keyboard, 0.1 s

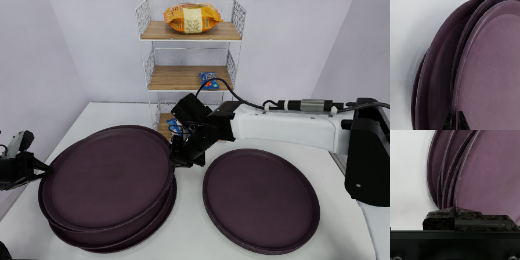R -57 464 374, -53 84 14, -85 -52 -7, 4. L -408 461 341, 38 74 55, 87 -49 7, 7. Camera 589, 1 66 75, 100 -1 0

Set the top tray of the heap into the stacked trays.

R> d2 r9 w1 e1 x4 L> r7 w2 x7
